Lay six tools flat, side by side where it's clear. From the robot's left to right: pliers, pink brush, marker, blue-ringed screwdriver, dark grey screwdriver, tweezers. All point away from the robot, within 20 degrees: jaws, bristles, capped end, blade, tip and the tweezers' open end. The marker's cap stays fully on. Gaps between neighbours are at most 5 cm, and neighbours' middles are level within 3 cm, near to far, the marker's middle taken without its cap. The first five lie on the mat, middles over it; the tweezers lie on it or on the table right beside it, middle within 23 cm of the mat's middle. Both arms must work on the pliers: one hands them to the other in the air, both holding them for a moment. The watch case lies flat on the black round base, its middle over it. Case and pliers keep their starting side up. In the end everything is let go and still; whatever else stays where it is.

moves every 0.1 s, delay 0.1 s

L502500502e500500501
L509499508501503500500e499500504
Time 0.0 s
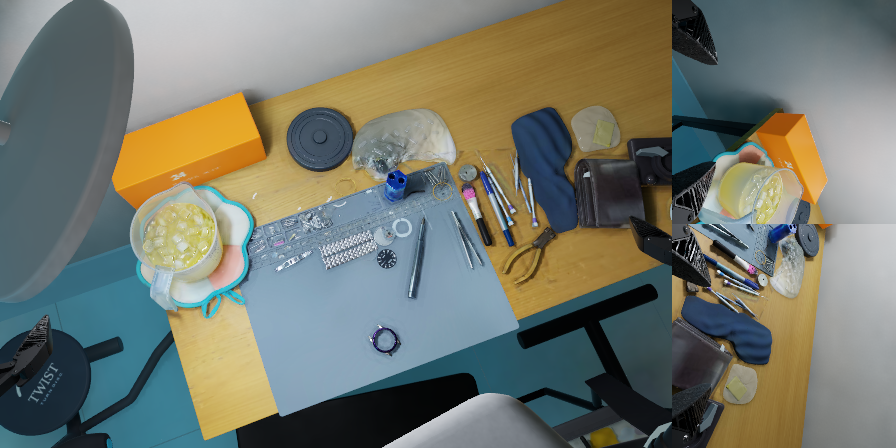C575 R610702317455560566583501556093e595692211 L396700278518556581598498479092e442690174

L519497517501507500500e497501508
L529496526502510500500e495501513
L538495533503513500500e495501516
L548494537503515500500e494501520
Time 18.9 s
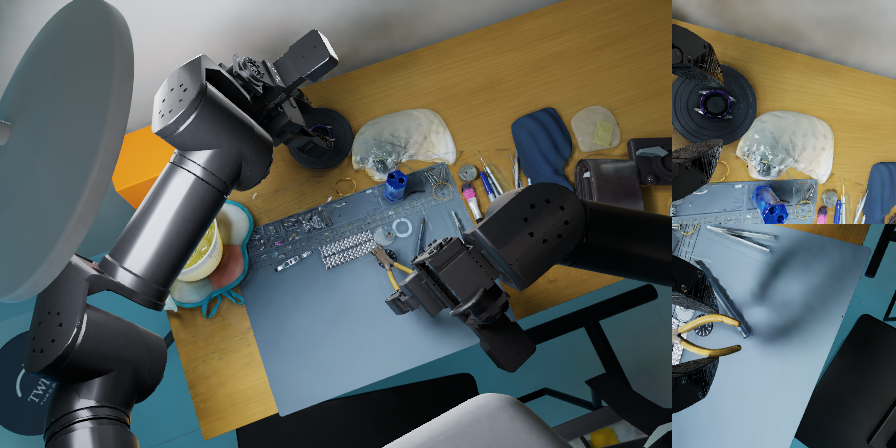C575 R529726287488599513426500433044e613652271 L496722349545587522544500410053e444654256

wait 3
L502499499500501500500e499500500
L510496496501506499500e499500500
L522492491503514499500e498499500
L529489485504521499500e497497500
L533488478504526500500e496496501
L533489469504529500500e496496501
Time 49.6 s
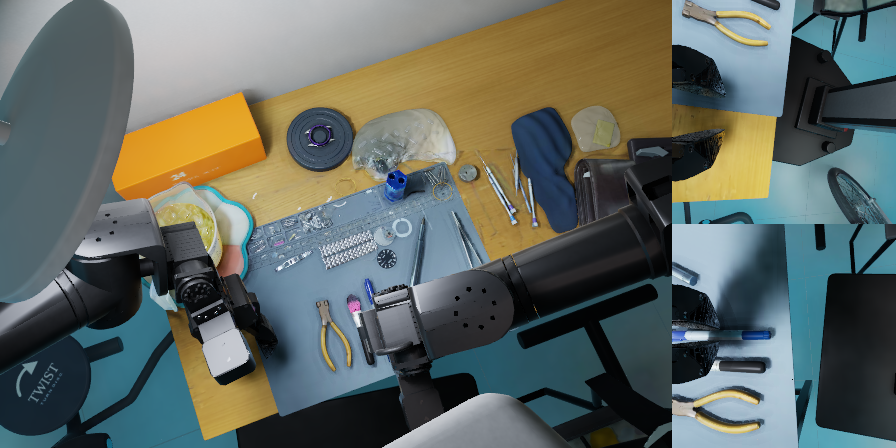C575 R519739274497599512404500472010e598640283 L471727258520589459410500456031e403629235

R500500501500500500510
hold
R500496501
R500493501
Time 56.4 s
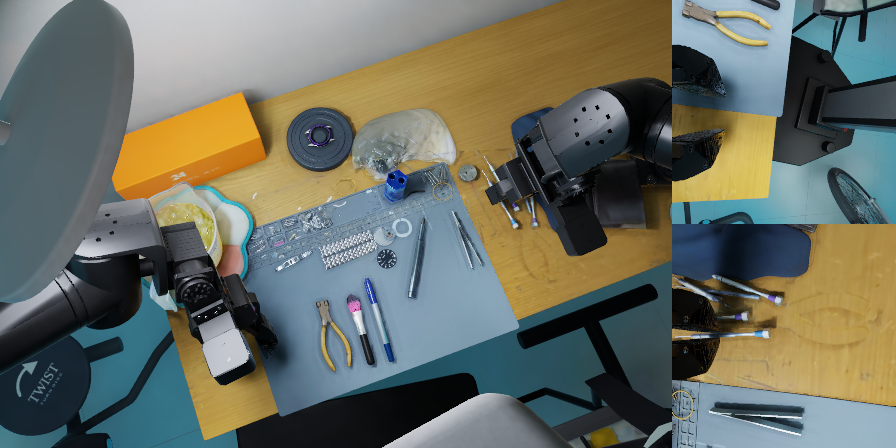C575 R568738327495599511409500458004e616622278 L471727258520589459410500456031e403629235

R497490494
R497490494
R497489492
R497488491
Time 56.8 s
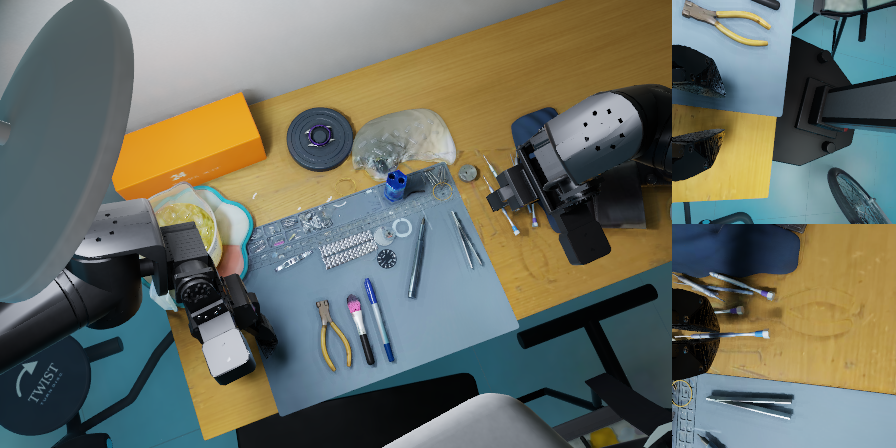C575 R568734323495599511409500458004e618620276 L471727258520589459410500456031e403629235

R497489492
R498493497
R498496501
R499497503
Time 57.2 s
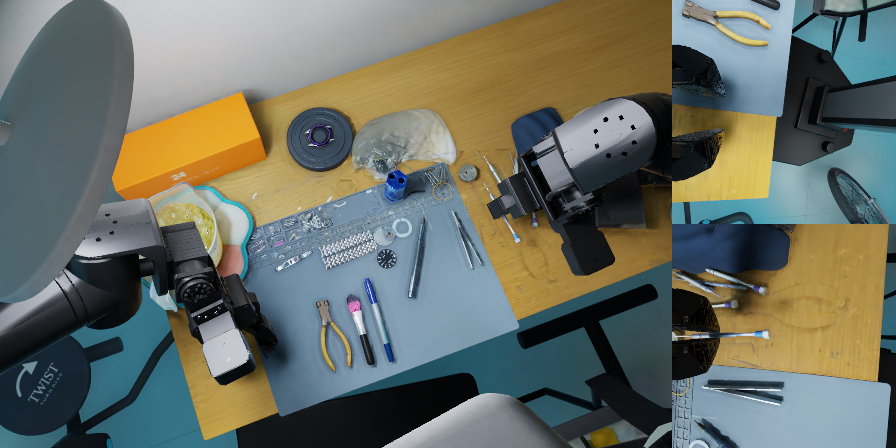C575 R567732319495599511409500458004e621619274 L471727258520589459410500456031e403629235

R499497503
R499497503
R499497502
R500498501
hold
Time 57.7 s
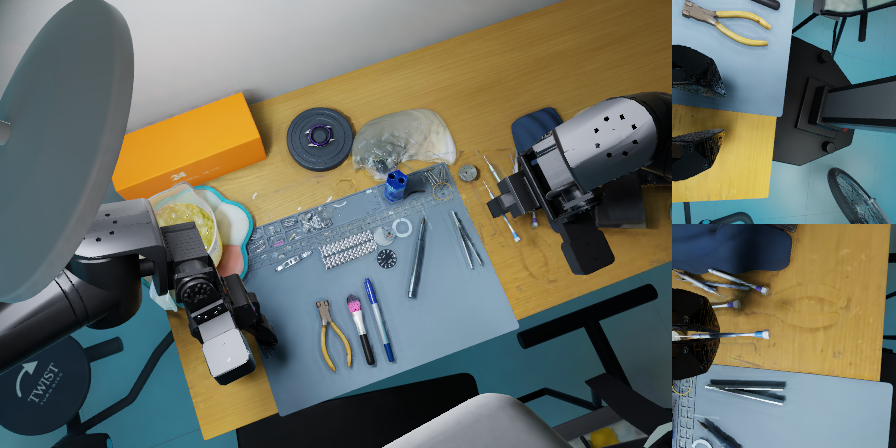C575 R567731319495599511409500458004e621619274 L471727258520589459410500456031e403629235

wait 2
R496500500e498500501
R484502497502500501496e496502503
R467504491503499502496e493505505
R454506479502499502496e489508508
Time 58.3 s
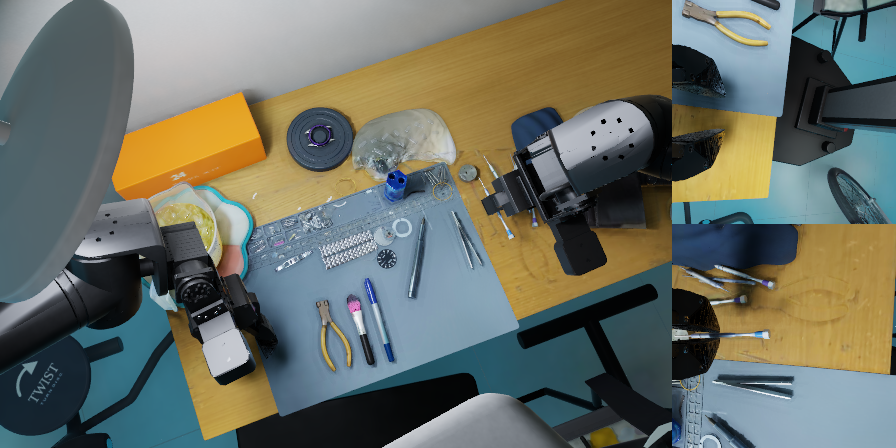C575 R563731320494599514409500459004e620619275 L471727258520589459410500456031e403629235

R447505470502500502497e487509509
R445503460501501502497e485510509
R448502451499503502497e485512509
R455500445498504501497e484513508
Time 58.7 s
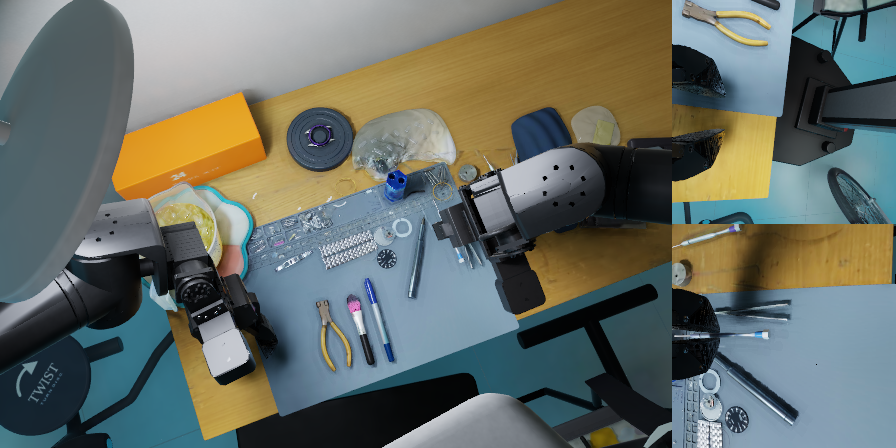C575 R545732311492598518408500462004e616622278 L471727258520589459410500456031e403629235

R464499442497504499497e484513508
R473498442495503498497e485512507
R482497448495503498497e488511505
R490497459496502498497e491508503
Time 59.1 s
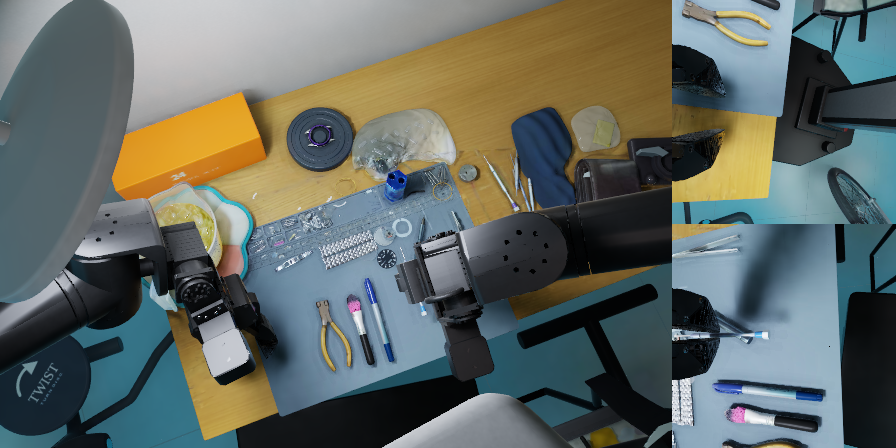C575 R530731291495599516405500469004e610627281 L471727258520589459410500456031e403629235

R494498473497501499497e495505502
R497500488e498502501
R499501496
R500501497
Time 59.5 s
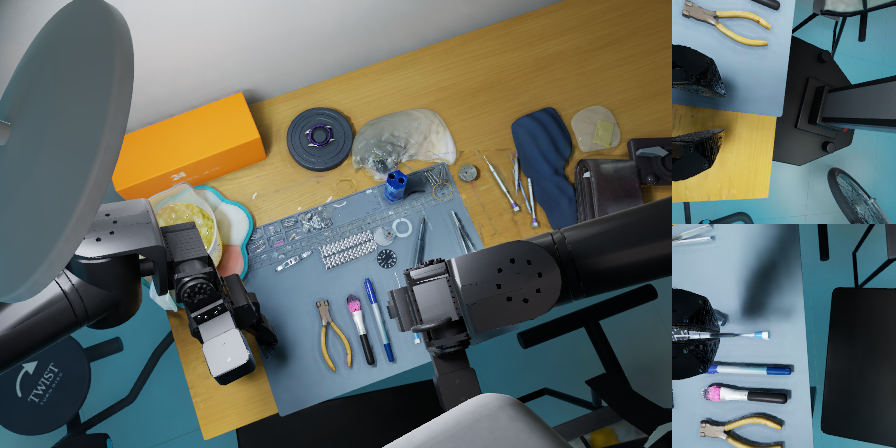C575 R528729280497599513404500472004e608629282 L471727258520589459410500456031e403629235

R500501497
R500501498
hold
hold
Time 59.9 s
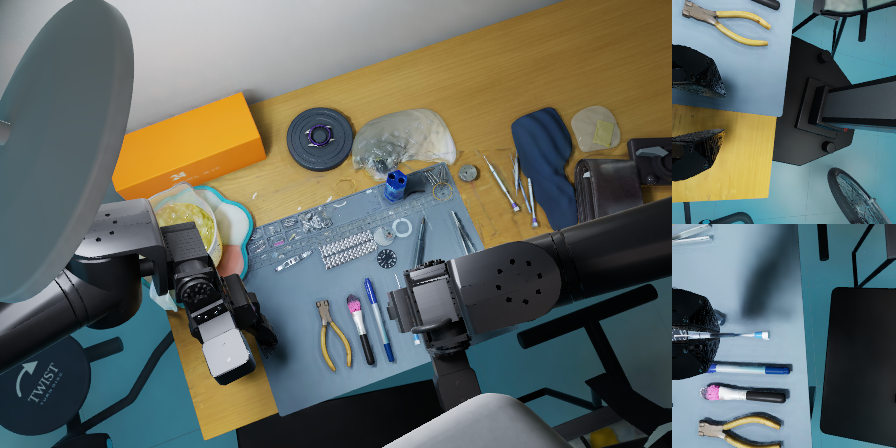C575 R528729280497599512404500472004e607629282 L471727258520589459410500456031e403629235

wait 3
R498505498
R496511496
R495514494
R497509496
R499509498
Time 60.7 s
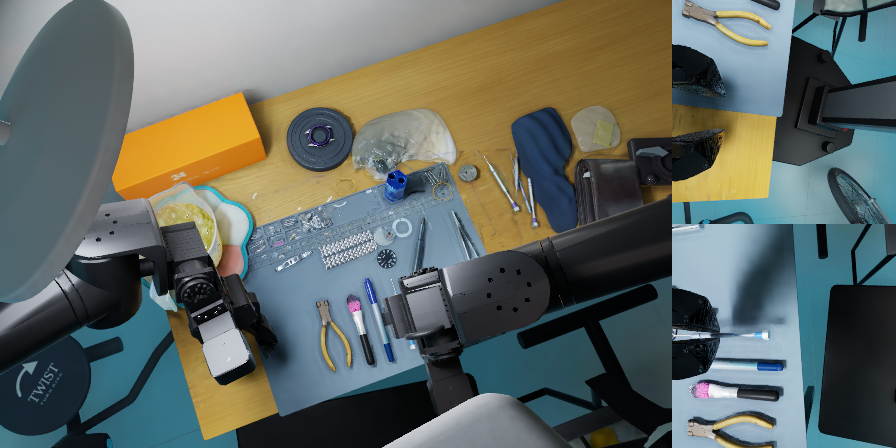C575 R526733278497599512404500471004e605631282 L471727258520589459410500456031e403629235

R499512501
R500510500
R500508500
R499507501
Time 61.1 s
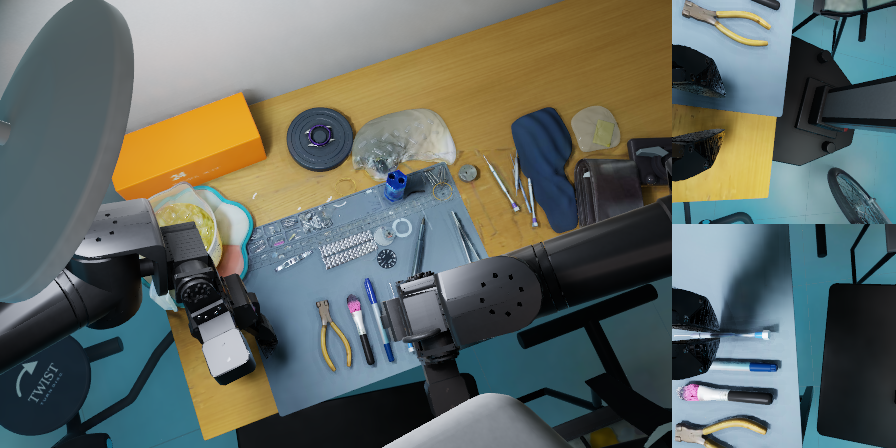C575 R526737278497599512404500471004e604633282 L471727258520589459410500456031e403629235

R500506500
R500504500
R500502501500500500514
R500500501500500500513
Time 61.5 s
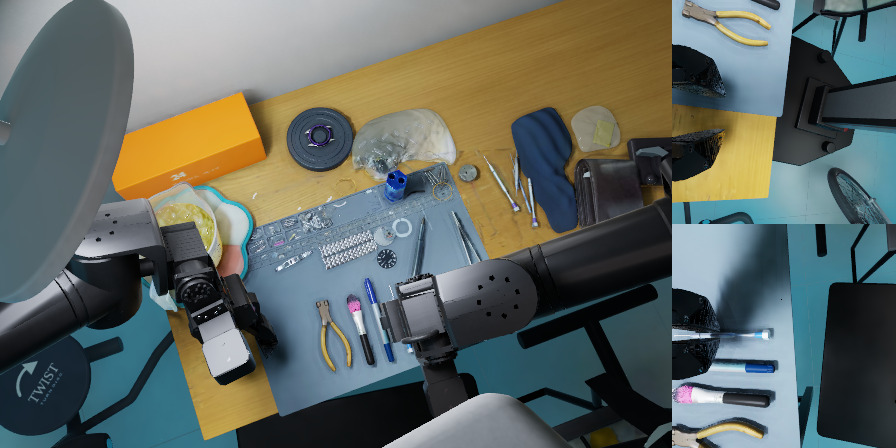C575 R526739277497599512404500471004e604634282 L471727258520589459410500456031e403629235

R500500501500500500511
R499500501500500500505
R500496501
R500493501
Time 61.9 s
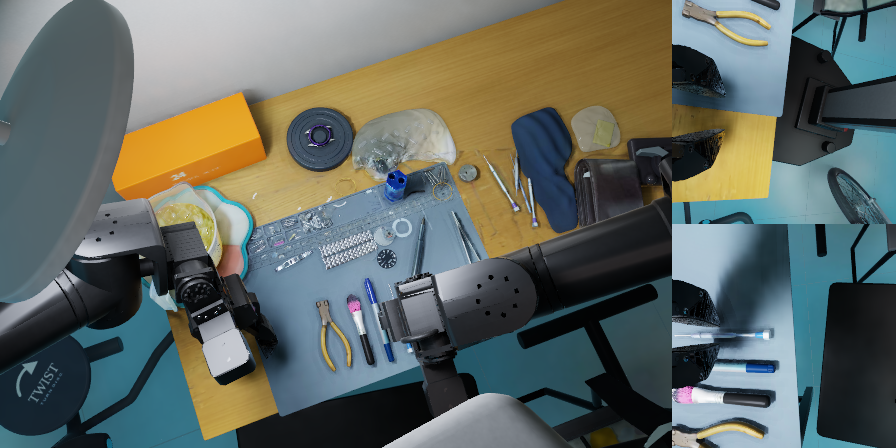C575 R526739277497599512404500471016e604634283 L471727258520589459410500456031e403629235

R500488502
R500485503
R500487503
R501488506500500501516
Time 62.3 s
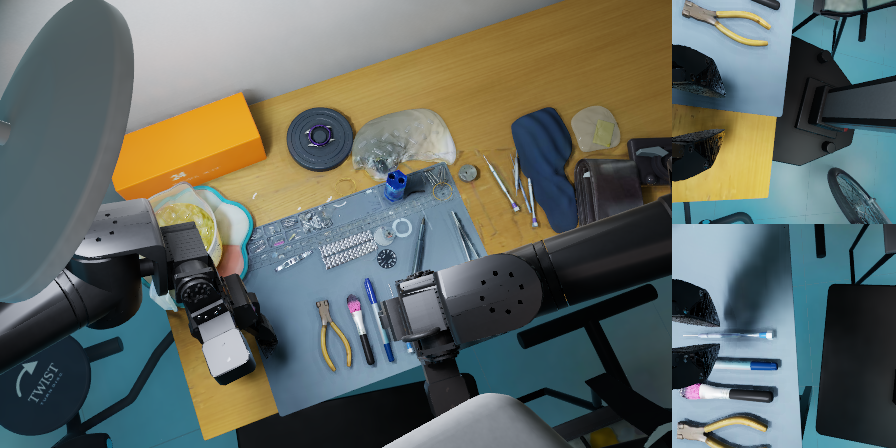C575 R526735277497599511404500471016e605632283 L471727258520589459410500456031e403629235

R503487508500500500516
R503485511501501500512
R502488508501500500505
R501494504
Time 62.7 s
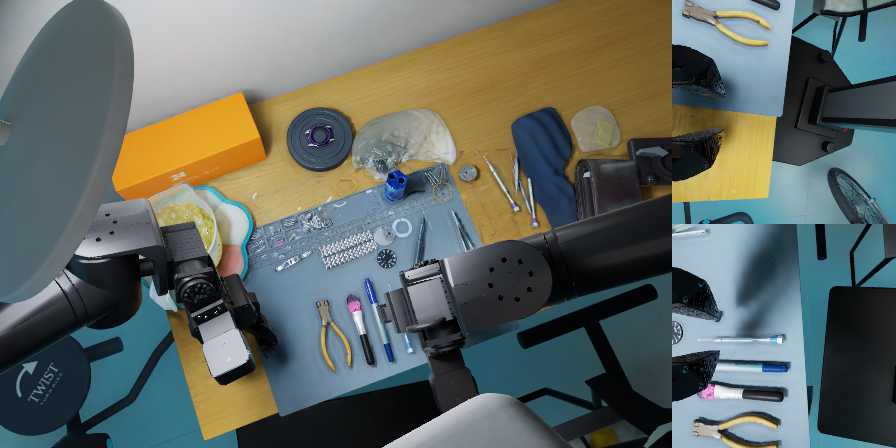C575 R527731280497599511404500471031e606630282 L471727258520589459410500456031e403629235

R500497502
R500498502
R500498502
R500499502
R500499502
R501499501
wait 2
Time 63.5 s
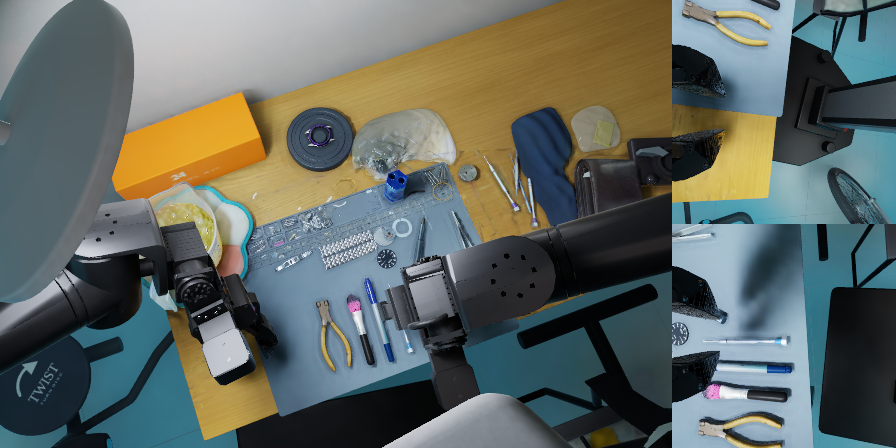C575 R527730280497599511404500471032e607629282 L471727258520589459410500456031e403629235

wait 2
R503500512498509500500e504502498
R512501536494529500500e510507494
R522502555490544500500e515510491
R522501546491537500500e513509492
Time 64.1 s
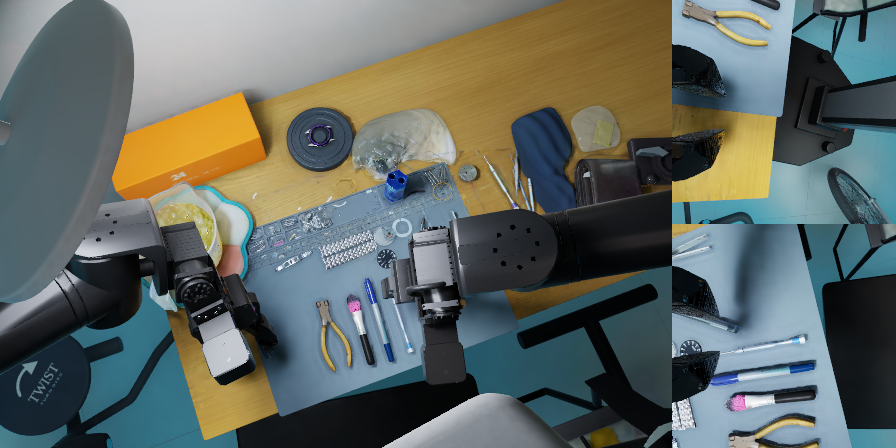C575 R530730289499600506400499497032e609630281 L471727258520589459410500456031e403629235

R511501523496517500500e506505496
R502501504499504500500
R500501498
R499501498
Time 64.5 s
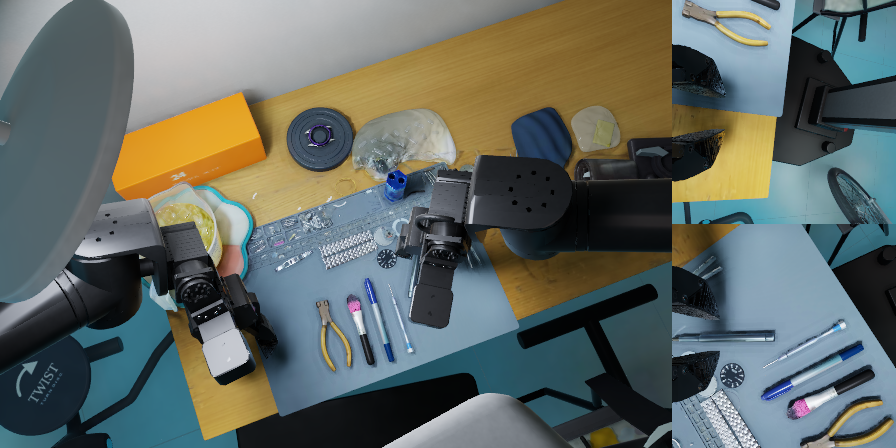C575 R534730298500600501402500520032e612632279 L471727258520589459410500456031e403629235

R500501498
R500501498
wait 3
R499506500500499500493
R498512501500499500493
R498516501500499500494
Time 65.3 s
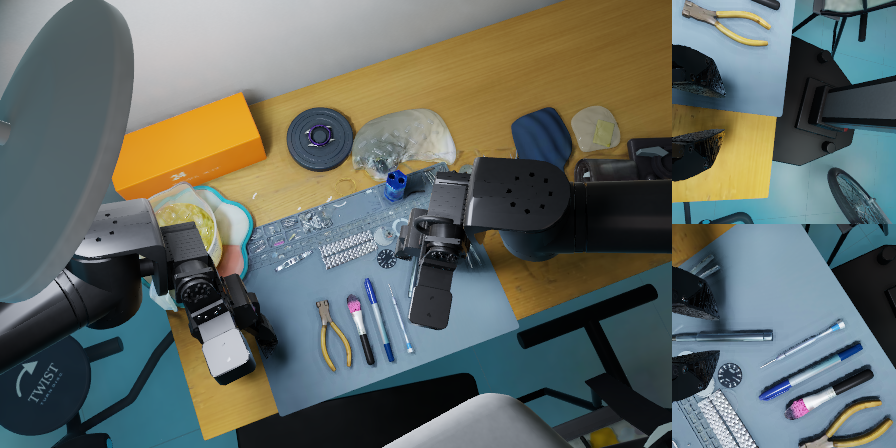C575 R534731298500600500402500520029e612632279 L471727258520589459410500456031e403629235

R499514501
R499514500
R499514500
R500509499
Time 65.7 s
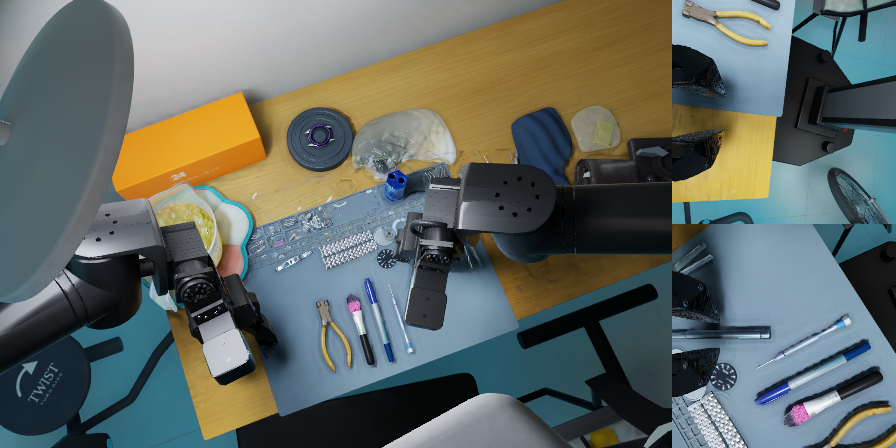C575 R533736298500600500402500519025e610635280 L471727258520589459410500456031e403629235

R501506500
R500505501
R500504500
R499502500
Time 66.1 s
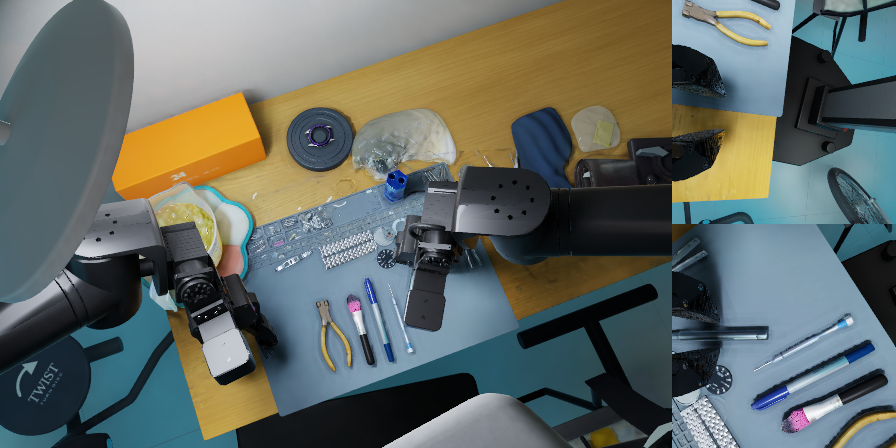C575 R534739298500600500402500520025e609636280 L471727258520589459410500456031e403629235

R499501501500499500475
R500501501500499500475
R500501501500500500483
R500500501500500500490
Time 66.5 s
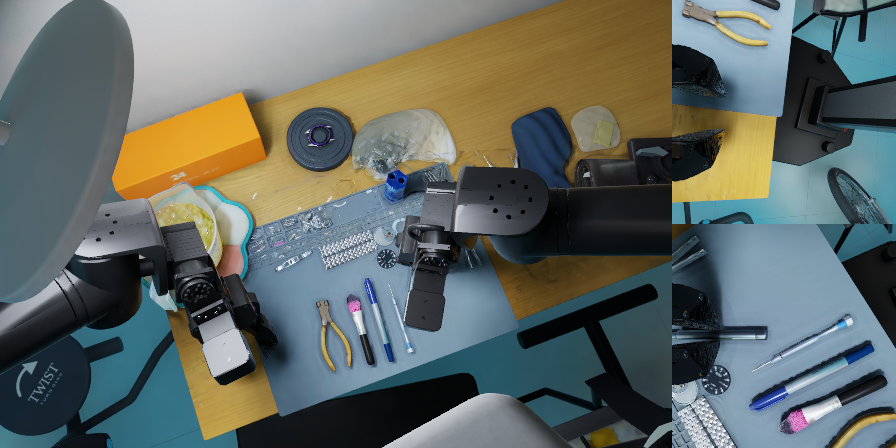C575 R533739298500600500402500519011e609636280 L471727258520589459410500456031e403629235

R500500501500500500490
R500500501500500500490
R500497500
R500493500
R500488500
R500484500
R500487500
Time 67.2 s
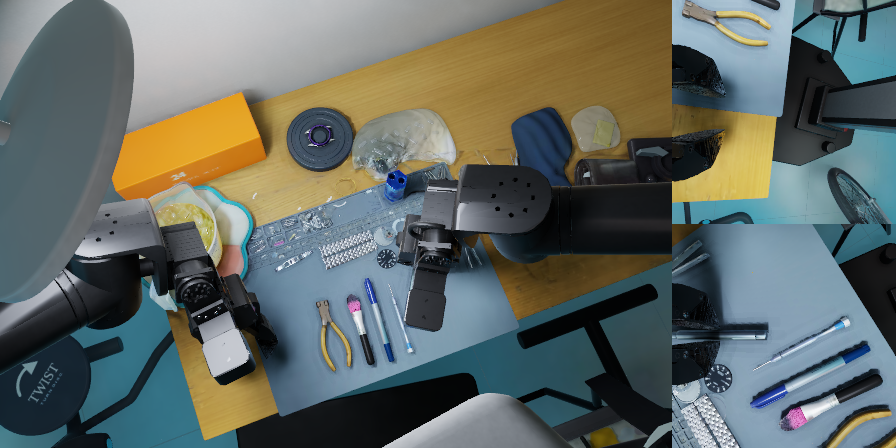C575 R534737298500600500402500519011e609635280 L471727258520589459410500456031e403629235

R500488497
R501487494
R500485493
R500488495
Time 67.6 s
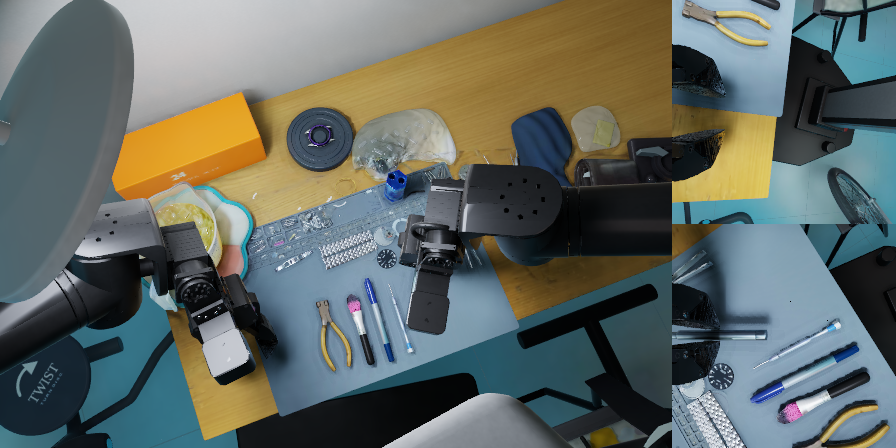C575 R534733296500600500402500519011e611633279 L471727258520589459410500456031e403629235

R500494498
R500497500
hold
hold
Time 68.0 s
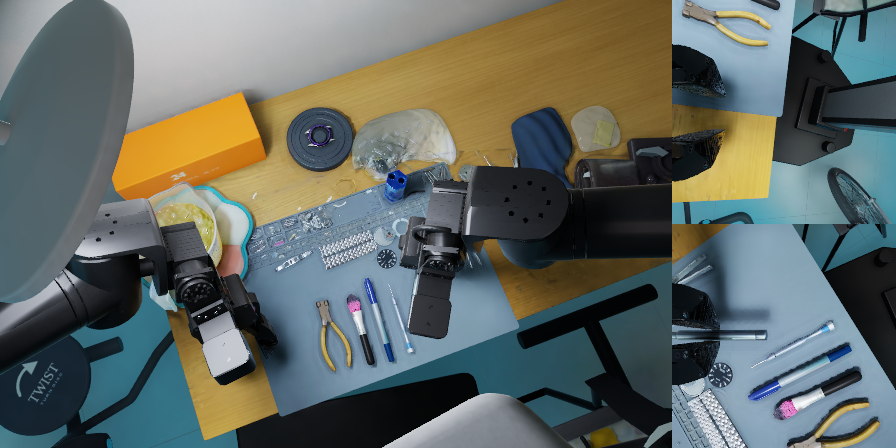C575 R534730295500600500402500519011e612632279 L471727258520589459410500456031e403629235

hold
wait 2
R497499491501491501490e499494502
R495499469502472501490e495482506
R502500449500458500490e492471508
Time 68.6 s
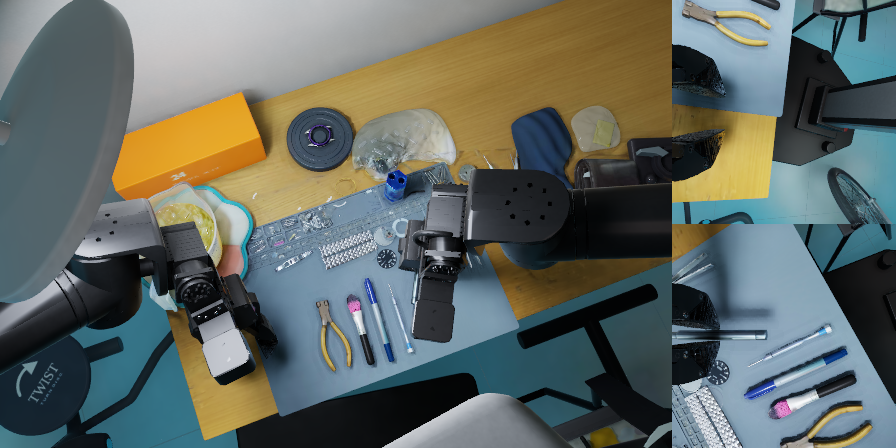C575 R533730292499600501400499508011e611630280 L471727258520589459410500456031e403629235

R509500454499465498490e492474507
R509500480500485498490e496486503
R503500496500496499490
hold
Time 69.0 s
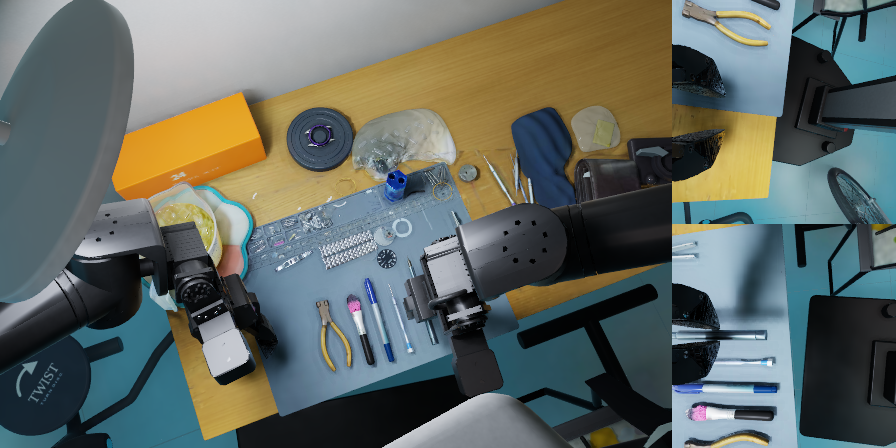C575 R535729278500600500404500472011e609623282 L471727258520589459410500456031e403629235

hold
hold
hold
R500506497
R500511494
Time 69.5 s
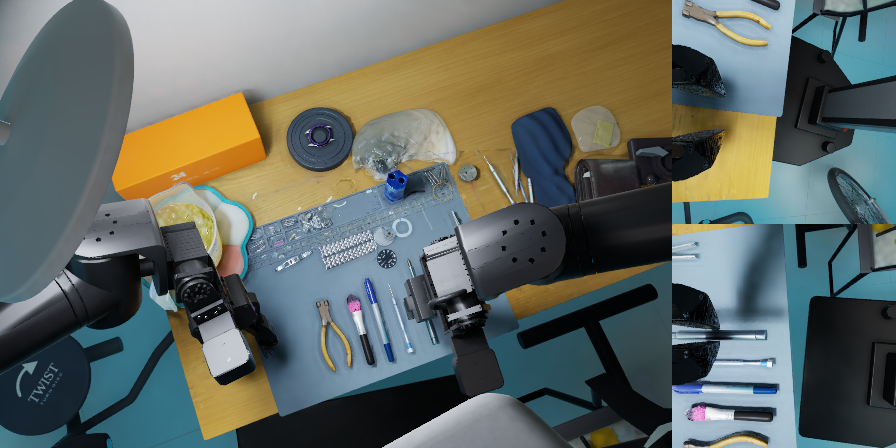C575 R535730279500600500404500471011e609623282 L471727258520589459410500456031e403629235

R501514491
R501509493
R500510495
R499513497
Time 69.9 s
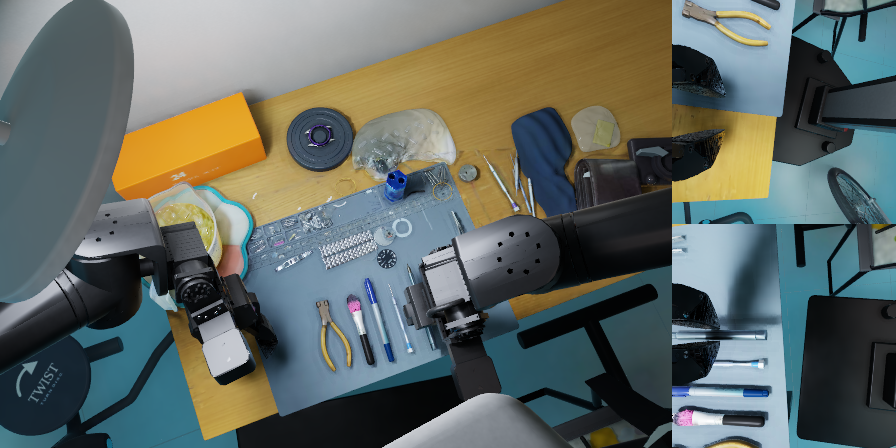C575 R535734277500600500404500471011e608625282 L471727258520589459410500456031e403629235

R501511497
R501509498
R500508500
R500507499
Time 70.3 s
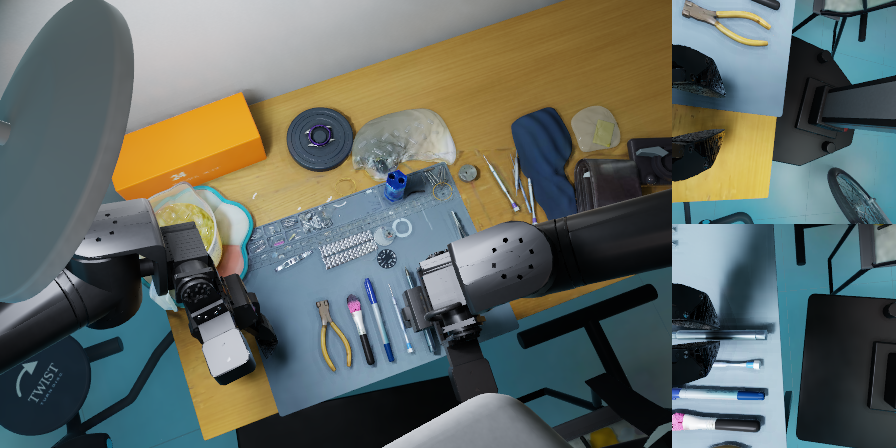C575 R535737276500600500404500471011e607627282 L471727258520589459410500456031e403629235

R500505499
R500503499500500500514
R500502499500500500512
R500501499500500500510
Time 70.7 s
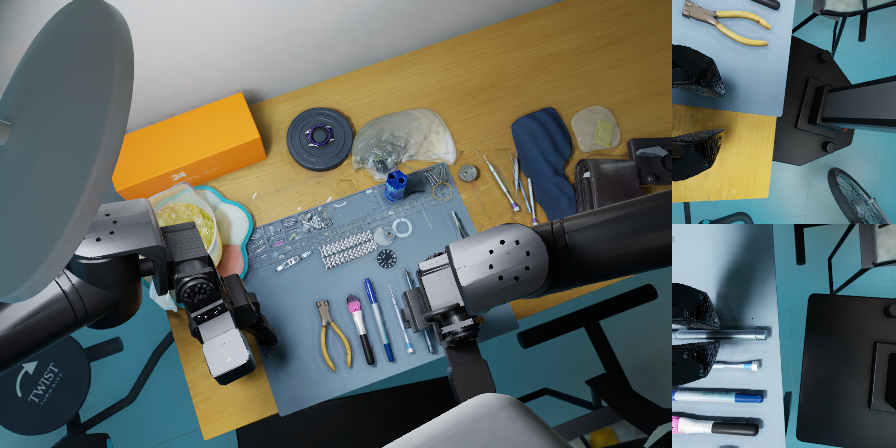C575 R535739276500600500404500471015e607627282 L471727258520589459410500456031e403629235

hold
hold
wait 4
R500496500
R500493500
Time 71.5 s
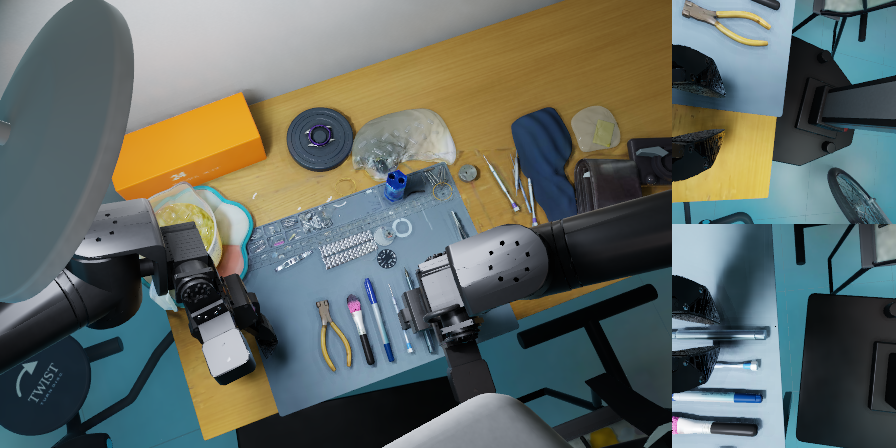C575 R535739276500600500404500471021e607627282 L471727258520589459410500456031e403629235

R501488502
R501485503
R500487503
R502488506500500500511
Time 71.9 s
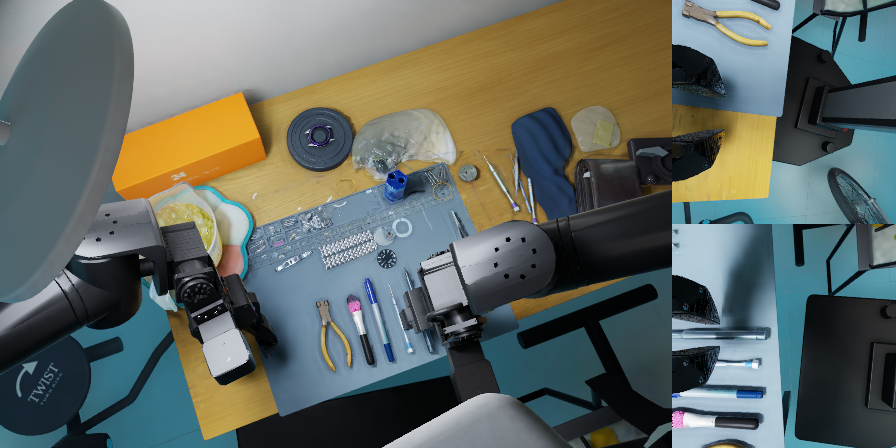C575 R535735276500600500404500471021e608625282 L471727258520589459410500456031e403629235

R504487508500500500511
R504486511501501500509
R503489509
R501494505
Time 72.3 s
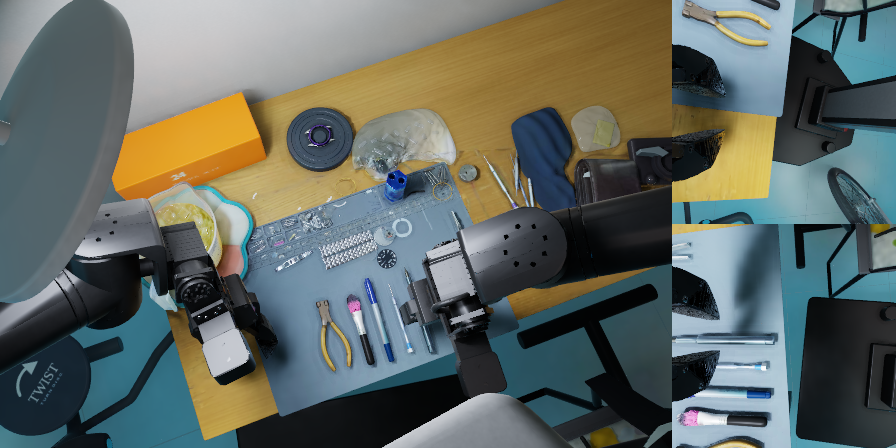C575 R536731278500600500404500471031e610623281 L471727258520589459410500456031e403629235

R501498502
R501499501
R501499502
R501499502
R501499502
R501499502
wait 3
R501502507500499501500e500497500
